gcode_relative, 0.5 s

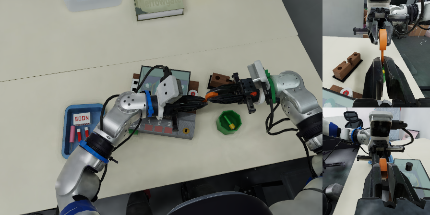R 285 -120 183, 9 100 -3, 99 -10 -9, 8. L 285 -103 158, -12 -99 -12, -99 11 9, 2. Camera 104 41 686, 34 -8 -94, -23 -97 0

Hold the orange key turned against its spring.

T1 G91 G1 X-2.4 Y0.9 Z0.3 A0.0 B0.0 C0.7 S0.0
T2 G91 G1 X0.7 Y-0.1 Z0.1 A-0.1 B-0.1 C0.3 S15.9
